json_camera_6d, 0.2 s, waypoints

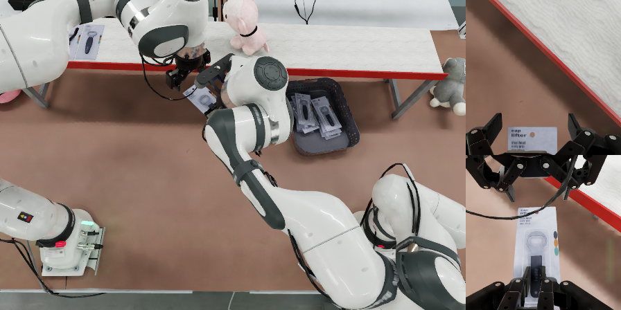R -49 -139 864, -34 2 94, 74 -62 28, 17. L -137 -232 905, -14 28 95, 73 -62 29, 89. Camera 1075, 2 -40 -92
{"right": {"position": [-0.049, -0.139, 0.864], "rotation": [-0.585, -0.788, -0.193, 0.735, -0.616, 0.284], "gripper": 0.017}, "left": {"position": [-0.137, -0.232, 0.905], "rotation": [-0.669, -0.734, 0.117, 0.731, -0.620, 0.286], "gripper": 0.089}}

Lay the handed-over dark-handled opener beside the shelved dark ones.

{"right": {"position": [-0.049, -0.139, 0.864], "rotation": [-0.581, -0.790, -0.197, 0.739, -0.613, 0.280], "gripper": 0.000}, "left": {"position": [-0.141, -0.230, 0.905], "rotation": [-0.663, -0.740, 0.109, 0.735, -0.616, 0.284], "gripper": 0.089}}
